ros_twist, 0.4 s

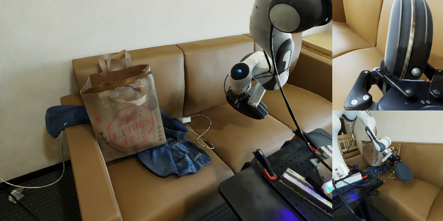R 521 -168 200, 23 -62 -75, -30 69 -66, 76. Camera 32 617 802, 64 -39 -67, -47 -88 6

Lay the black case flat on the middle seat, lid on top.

twist: {linear: {x: -0.022, y: 0.013, z: 0.001}, angular: {x: 0.01, y: 0.02, z: 0.05}}
gripper: {position: 0.035}
